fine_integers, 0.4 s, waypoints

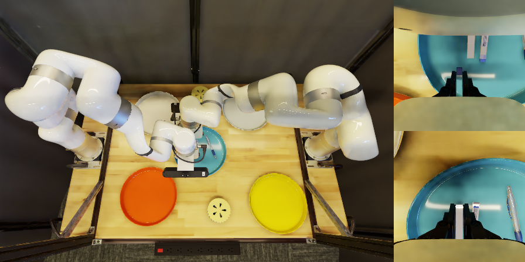R 43 60 37, -10 0 -100, 0 -100 0, 10. L -50 78 46, 3 0 -100, 0 -100 0, 9. Camera -306 39 1015, 37 -1 -93, 0 -100 0
4327,5985,3746,31373,70,-1513,987,-4957,7754,4560,-31404,26,-527,913

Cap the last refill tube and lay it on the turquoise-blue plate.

4480,6136,4013,31415,69,-1490,400,-3999,6060,4046,-31386,4,-529,314
